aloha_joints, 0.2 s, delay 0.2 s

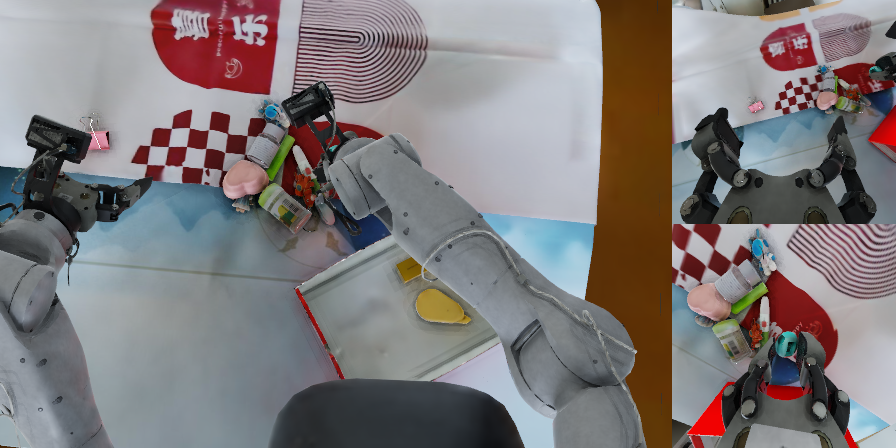R joints -26 -88 18 -55 -37 16 59, 527 58 76, 34 24 -91, 57 -82 0, 29. L joints 83 -84 -118 -116 62 -35 -71, 452 362 225, 77 -19 -61, -25 -97 -2, 121. Camera 189 32 1287, 19 2 -98, 8 -100 0
[1.448, -1.462, -2.057, -2.029, 1.075, -0.606, -1.234, 1.00, -0.458, -1.539, 0.316, -0.958, -0.644, 0.283, 1.025, 0.24]

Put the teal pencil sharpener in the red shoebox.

[1.448, -1.462, -2.057, -2.029, 1.075, -0.606, -1.234, 1.00, -0.458, -1.441, 0.312, -1.180, -0.645, 0.363, 1.123, 0.00]
